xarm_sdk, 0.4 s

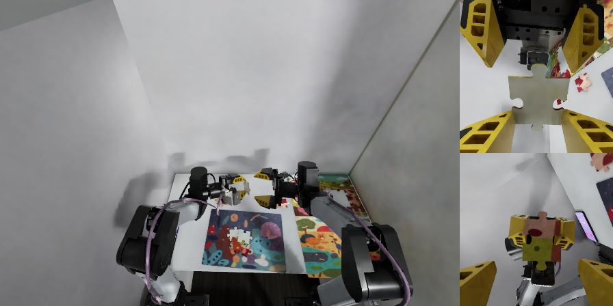R 336 -46 209, 22 96 -18, -49 -5 -87, 81. L 359 6 184, 29 -95 -13, -58 -7 -81, 44. Camera -97 28 821, 71 4 -71, 3 -100 -3
right.set_servo_cartesian([335.8, -45.5, 209.3, -101.5, 27.4, -18.2])
right.set_gripper_position(731)
left.set_servo_cartesian([359.4, 6.3, 184.0, -98.9, -34.5, -157.9])
left.set_gripper_position(395)

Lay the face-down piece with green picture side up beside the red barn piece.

right.set_servo_cartesian([333.0, -45.2, 216.2, -100.6, 26.6, -16.9])
right.set_gripper_position(732)
left.set_servo_cartesian([363.0, 11.5, 197.6, -95.9, -30.2, -159.0])
left.set_gripper_position(298)
